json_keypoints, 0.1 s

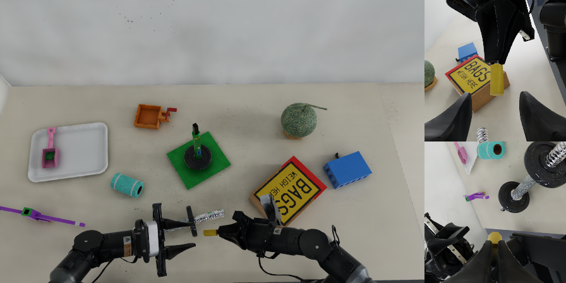R 142 -41 237, 22 83 -51, -40 -40 -83, 5. L 135 47 236, 16 -95 -28, -96 -8 -29, 43. Camera -2 -7 1046, 43 -1 -90, -2 -100 0
{"right": {"points": [115.0, -140.6, 297.7, 146.7, -35.8, 247.0, 136.7, -45.8, 226.3]}, "left": {"points": [116.1, 160.3, 269.4, 105.5, 44.2, 227.2, 165.2, 49.1, 245.0]}}

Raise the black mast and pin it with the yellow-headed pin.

{"right": {"points": [115.9, -137.5, 296.9, 147.8, -33.0, 246.2, 139.7, -40.6, 229.5]}, "left": {"points": [116.1, 160.4, 269.4, 105.7, 44.3, 227.2, 165.2, 49.2, 245.0]}}
